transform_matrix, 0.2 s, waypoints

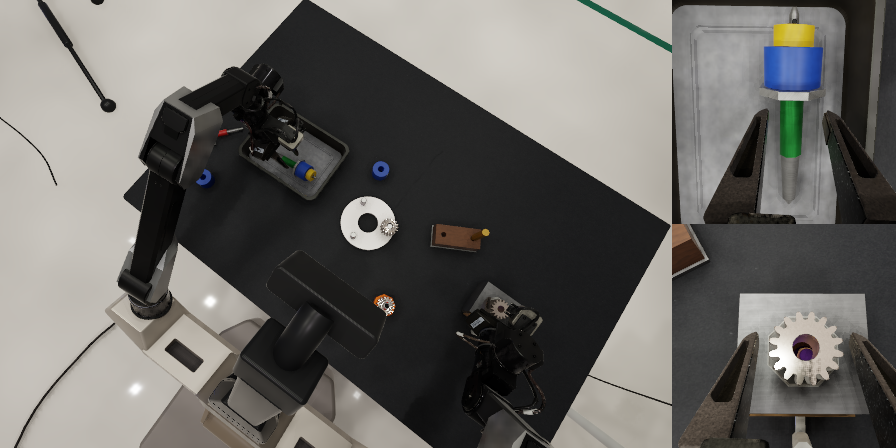R 408 -326 78, 78 -1 -63, -1 -100 0, 58. L 419 275 70, 2 -53 -85, -100 -3 -1, 33. Camera 208 -21 855, 18 13 -98, 59 -80 0
right matrix: 0.629 -0.012 0.777 0.408 -0.006 -1.000 -0.011 -0.326 0.777 0.002 -0.629 0.078; gripper: 0.058
left matrix: 0.024 -0.999 0.025 0.419 -0.848 -0.033 -0.528 0.275 0.529 -0.008 -0.849 0.070; gripper: 0.033

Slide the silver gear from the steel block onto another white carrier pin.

right matrix: 0.636 -0.011 0.771 0.407 0.000 -1.000 -0.015 -0.326 0.771 0.009 -0.636 0.066; gripper: 0.059
left gripper: 0.034
